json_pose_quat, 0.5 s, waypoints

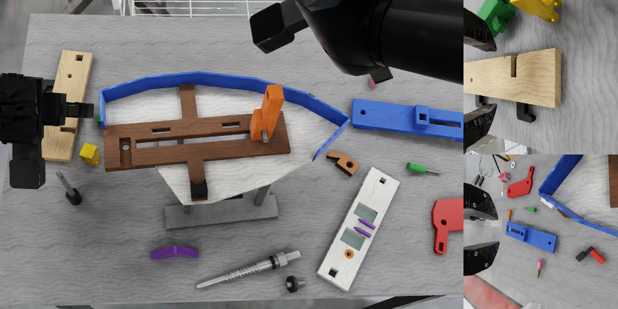R 563 -303 259, 5 -54 -84, 100 8 0, 33. L 638 227 8, 50 -7 -87, 12 99 -1, 78. Camera 153 3 867, 40 -10 -91, -6 -99 8
{"right": {"position": [0.563, -0.303, 0.259], "rotation": [0.210, 0.650, 0.705, -0.191], "gripper": 0.033}, "left": {"position": [0.638, 0.227, 0.008], "rotation": [0.258, 0.059, 0.964, -0.021], "gripper": 0.078}}

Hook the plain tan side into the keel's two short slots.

{"right": {"gripper": 0.034}, "left": {"position": [0.639, 0.227, 0.009], "rotation": [0.262, 0.059, 0.963, -0.020], "gripper": 0.017}}
